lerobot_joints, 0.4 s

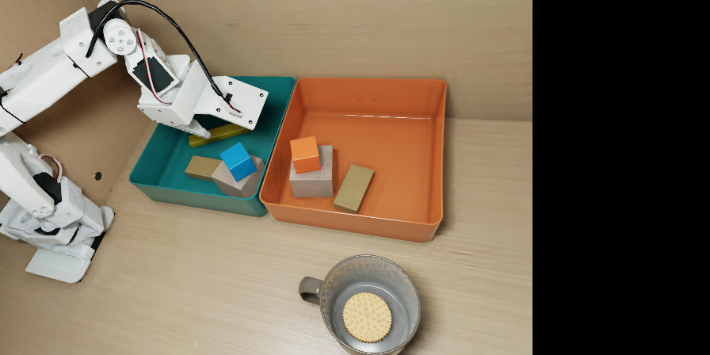R joints -40 7 -13 86 44, 178 157 96, 15 8 -99, -14 -98 -10, 37. Camera 403 -91 402, -34 47 -82, 93 26 -24
{"j1.pos": -40.3, "j2.pos": 7.3, "j3.pos": -12.6, "j4.pos": 85.5, "j5.pos": 43.7, "grip.pos": 32}

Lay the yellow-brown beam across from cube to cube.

{"j1.pos": -51.9, "j2.pos": 11.3, "j3.pos": -0.4, "j4.pos": 67.3, "j5.pos": 61.7, "grip.pos": 31}
